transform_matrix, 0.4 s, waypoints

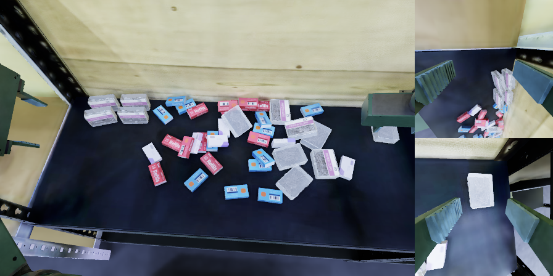R 535 -390 67, 26 -34 -90, -18 -94 30, 64. L 479 396 110, 30 0 -95, 95 -1 30, 86. Camera 233 -5 547, 47 6 -88, 6 -100 -3
right matrix: 0.948 -0.182 0.263 0.535 -0.085 -0.936 -0.342 -0.390 0.308 0.302 -0.902 0.067; gripper: 0.064
left matrix: 0.008 0.952 0.305 0.479 1.000 -0.009 0.002 0.396 0.004 0.305 -0.952 0.110; gripper: 0.086

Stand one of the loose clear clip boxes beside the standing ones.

right matrix: 0.946 -0.157 0.283 0.535 -0.081 -0.962 -0.261 -0.394 0.313 0.224 -0.923 0.062
left matrix: 0.010 0.953 0.303 0.478 1.000 -0.010 0.001 0.397 0.004 0.303 -0.953 0.108
